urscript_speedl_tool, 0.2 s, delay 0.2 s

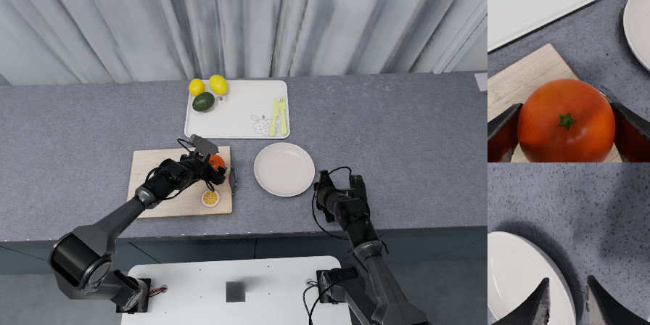R 215 834 347, -9 84 53, 15 54 -83, 28. L -103 808 429, 35 74 57, 85 0 -53, 70. Camera 896, -1 88 47, 100 1 0

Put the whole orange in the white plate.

speedl(in_tool([0.000, 0.000, 0.000, 0.00, 0.00, 0.00]), a=5) # right
rq_move(184) # right
speedl(in_tool([0.147, 0.212, 0.109, -0.35, 0.01, 0.40]), a=5) # left
rq_move(94) # left
